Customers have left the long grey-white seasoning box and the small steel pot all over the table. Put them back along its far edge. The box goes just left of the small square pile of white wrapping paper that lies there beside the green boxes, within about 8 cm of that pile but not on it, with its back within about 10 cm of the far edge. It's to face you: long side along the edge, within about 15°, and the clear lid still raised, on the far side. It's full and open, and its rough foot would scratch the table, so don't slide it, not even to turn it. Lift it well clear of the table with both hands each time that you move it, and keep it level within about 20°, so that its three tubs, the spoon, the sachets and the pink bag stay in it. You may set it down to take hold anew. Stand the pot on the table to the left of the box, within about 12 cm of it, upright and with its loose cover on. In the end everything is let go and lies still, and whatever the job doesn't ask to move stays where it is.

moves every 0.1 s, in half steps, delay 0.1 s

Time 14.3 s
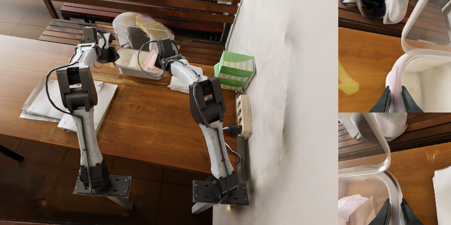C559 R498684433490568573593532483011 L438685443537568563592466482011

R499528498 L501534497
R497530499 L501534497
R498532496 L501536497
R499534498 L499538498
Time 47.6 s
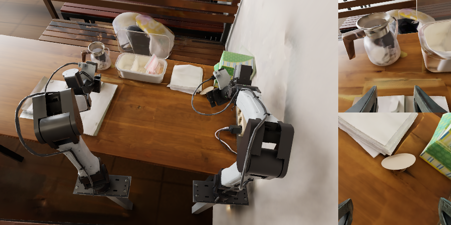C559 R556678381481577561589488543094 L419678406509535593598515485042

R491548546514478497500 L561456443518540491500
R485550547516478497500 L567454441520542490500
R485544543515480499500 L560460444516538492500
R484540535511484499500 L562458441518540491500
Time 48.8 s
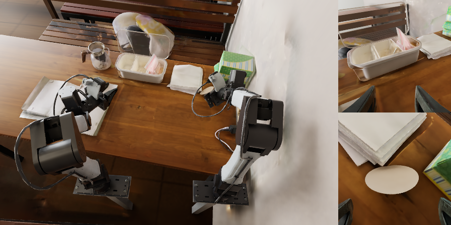C559 R556692392476572565583481552094 L444668381557517580581507441044

R486502503502494504500 L536474456511528495500
R488500503 L532478460508524494500
R493498504 L522482472506516495500
L518486473505514496500
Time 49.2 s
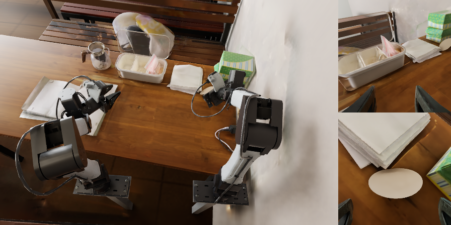C559 R555693393473572565582482554094 L448666376566512574574509433044

L516486474505514496500
L518484473505514496500
L519486471505514496500
L517486472505514496500
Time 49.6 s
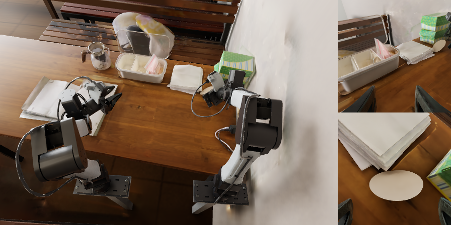C559 R554692393473571565582482554094 L450665374570510571570509430044

L516486474503512496500
L513488480503510496500
L510490484501508497500
L508494485501506497500
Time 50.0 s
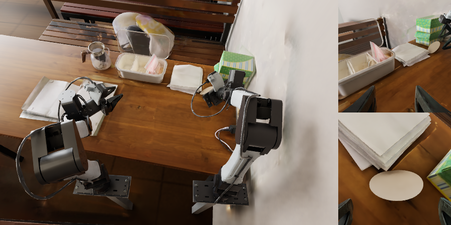C559 R554692393473571565582482554094 L451664372572509569568510428044

L507496488
L507496488
L505494488
L506494490
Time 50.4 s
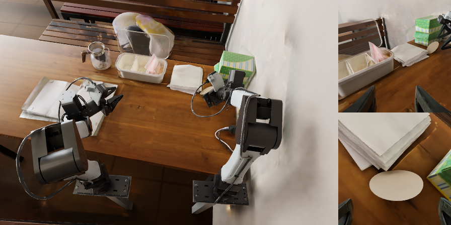C559 R554692393473571565582482554094 L452664371572508568568510427044

L504494494
L500498496
hold
hold
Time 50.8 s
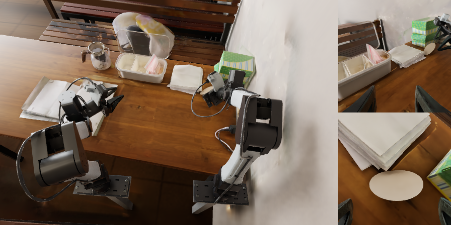C559 R554692393473571565582482554094 L453663370574507567566509426044

hold
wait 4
R500506509499500498492
R500512518499500498491
R495518527500500500495
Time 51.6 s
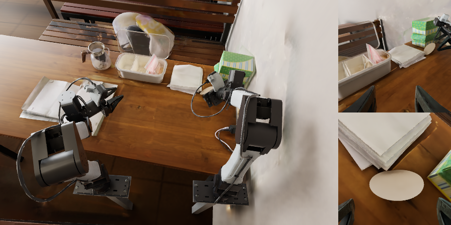C559 R554694393473572564582483555088 L452663370574507567567509426044

R493516532
R492510535
R494506534505502497500
R498500532506504499500
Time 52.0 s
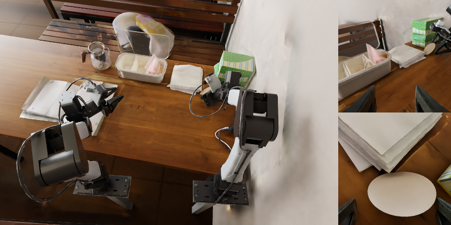C559 R552699396472573562581484556085 L452663370574507567567509426044

R499498530506504499500
R499498525504504500500
R499500525
R500498522
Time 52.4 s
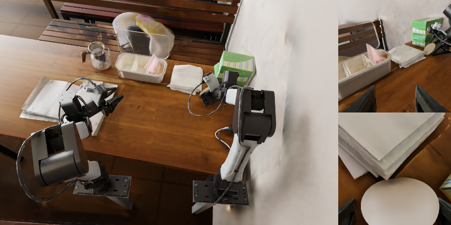C559 R551701398472573563581483556085 L452663370574507567567509426044

R499498521
R501498520
R500494518
R503492514
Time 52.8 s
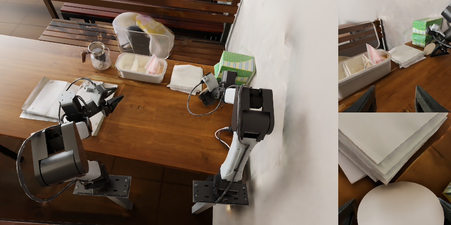C559 R551702400472573563581483556085 L452663370574507567567509426044

R503490512
R503490512
R503490512
R503490512
R503492510
R501494506
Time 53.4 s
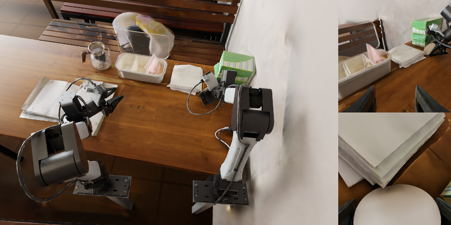C559 R551702401472572564581482555085 L452663370574508567567509426044

hold
hold
hold
hold
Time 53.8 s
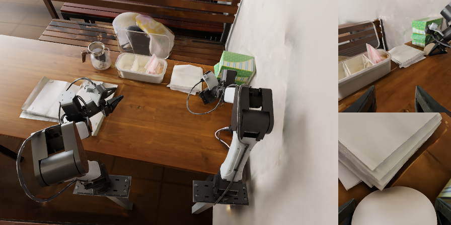C559 R551701402473572564582482554085 L452663370574508567567509426044

R500500500500500500495
R500500500500500500495
R500502500500500500494
R500500500500500500494
R500500500500500500494
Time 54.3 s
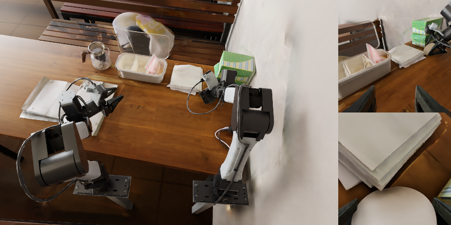C559 R551701402473572564582482554077 L452663370574508567567509426044

R500500500500500500494
R500500500500500500494
R500500500500500500495
R500500500500500500507
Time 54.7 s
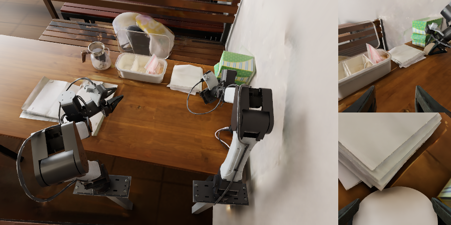C559 R551701402473572564582482554076 L452663370574508567567509426044

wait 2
R503498496
R505494491
R508482480
R515472471
R508446461497502504500
